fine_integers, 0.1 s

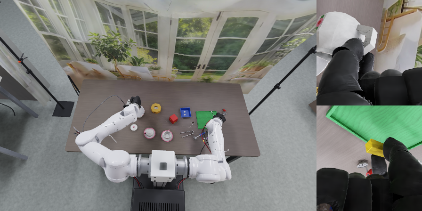R 487 -466 68, 57 27 -77, -34 94 8, 9, tips 17 -131 191, 17 -154 185, -3 -123 118, 10 -123 107, 24 -121 99. L 544 235 205, 31 48 -82, 91 -41 11, 8, tips -13 131 192, -16 149 189, -28 122 116, -12 121 111, 6 120 103. Camera -155 36 1408, 49 -1 -87, 2 -100 2
48729,-46602,6779,-3906,24418,2474,878,1705,-13106,19056,1727,-15352,18519,-256,-12300,11849,998,-12338,10745,2356,-12051,9924,54421,23508,20497,-23147,-15580,-8123,826,-1303,13066,19218,-1579,14851,18949,-2752,12239,11644,-1187,12064,11131,614,11958,10342

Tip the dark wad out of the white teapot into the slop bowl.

48807,-48077,4355,-2517,24402,2868,0,1652,-13173,19045,1716,-15383,18541,-256,-12300,11848,998,-12338,10745,2356,-12052,9924,54507,22629,20963,-22754,-14707,-9159,0,-1325,13102,19202,-1579,14859,18954,-2752,12239,11644,-1187,12064,11131,615,11956,10344
